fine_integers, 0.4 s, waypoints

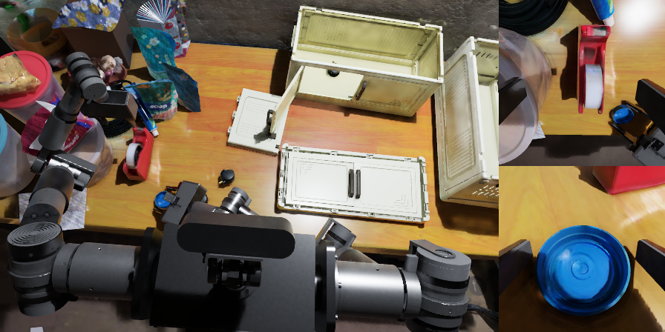R 274 281 20, 29 75 -59, 94 -35 0, 79. L 457 408 208, -1 -1 -100, -1 -100 1, 80. Camera -45 -16 1236, 35 1 -93, 7 -100 2
27372,28150,1984,-19905,-13741,-10110,7904,45670,40835,20796,31303,-83,-98,8000

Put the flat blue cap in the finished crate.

27368,28169,1513,-19905,-13737,-10086,7880,45672,40835,20806,31299,-77,-92,8000
